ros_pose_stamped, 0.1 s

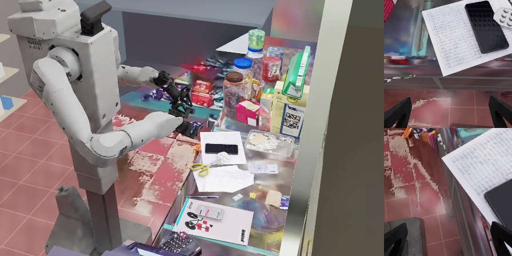R 473 153 92, 9 63 -77, 99 -17 -2, 89. L 420 279 146, 68 5 -73, 7 -100 0, 82. Base. Head 0 36. Camera 1125 -1418 1284, -31 77 -56, 93 37 0
right_pose: {position: {x: 0.4734, y: 0.1528, z: 0.0924}, orientation: {x: -0.721, y: -0.603, z: -0.252, w: 0.228}}
right_gripper: {position: 0.0894}
left_pose: {position: {x: 0.4204, y: 0.2790, z: 0.1462}, orientation: {x: -0.930, y: -0.035, z: -0.365, w: 0.012}}
left_gripper: {position: 0.0822}
base: {forward: 0.0000, left: 0.0000, turn_left: 0.000}
head: {pan: 0.000, tilt: 0.620}

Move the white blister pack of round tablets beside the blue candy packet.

right_pose: {position: {x: 0.4734, y: 0.1528, z: 0.0924}, orientation: {x: -0.721, y: -0.604, z: -0.253, w: 0.228}}
left_gripper: {position: 0.0819}
base: {forward: 0.0094, left: -0.0017, turn_left: 0.000}
